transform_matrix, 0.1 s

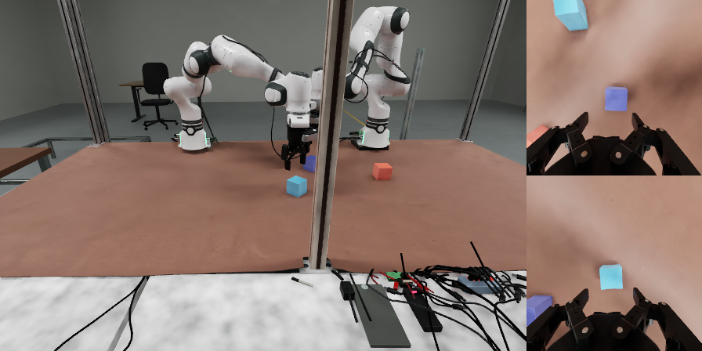R 542 -4 112, 1 -1 -100, 70 -71 1, 89. L 295 131 115, 2 1 -100, -77 -64 -2, 89. Camera 1584 -143 537, -91 1 -40, 1 100 0
right matrix: 0.715 0.699 0.014 0.542 0.700 -0.715 -0.006 -0.004 0.006 0.015 -1.000 0.112; gripper: 0.089
left matrix: 0.643 -0.766 0.018 0.295 -0.766 -0.643 0.006 0.131 0.007 -0.017 -1.000 0.115; gripper: 0.089

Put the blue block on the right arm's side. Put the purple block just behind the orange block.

right matrix: 0.701 0.713 -0.001 0.549 0.713 -0.701 -0.005 0.003 -0.004 0.002 -1.000 0.100
left matrix: 0.642 -0.767 -0.001 0.300 -0.767 -0.642 -0.001 0.110 0.000 0.001 -1.000 0.102
